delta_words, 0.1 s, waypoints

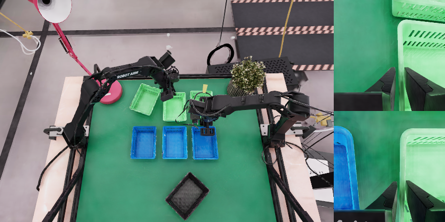R 145 957 368, -12 97 20, 0 -20 98, 9. L 6 955 510, 52 83 -19, 0 -22 -97, 9. Camera 1005, -3 92 40, 100 3 0

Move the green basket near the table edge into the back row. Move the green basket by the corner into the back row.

R right 1 down 2 near 1 tipaway 0 open 18 L down 2 tipaway 0 open 18
